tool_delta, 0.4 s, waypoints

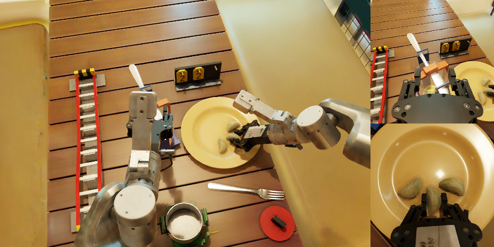R 143 785 406, -56 77 32, 51 0 86, 22. L -69 571 352, 1 35 94, 100 2 -2, 45. Camera 809, 0 87 50, 100 0 0

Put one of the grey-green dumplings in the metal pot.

R500500500500500500490 L464472457450498521501
